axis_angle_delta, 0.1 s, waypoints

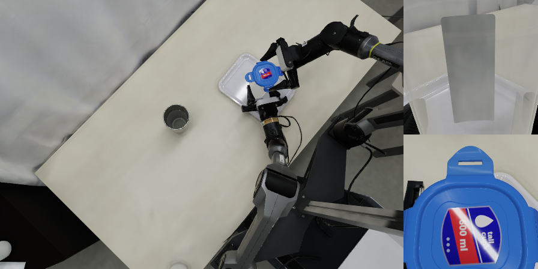R 320 -224 171, 35 54 -76, 83 -56 -2, 99. L 323 -211 66, 82 -55 -16, -56 -83 -1, 66. Camera 240 174 965, 13 -13 -98, -73 -69 -1

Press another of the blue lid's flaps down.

right position: 0.7 0.6 0.8; rotation: -0.94 0.23 -0.24 1.0; gripper: 9.6
left rotation: 0.67 0.24 0.70 0.5; gripper: 5.9
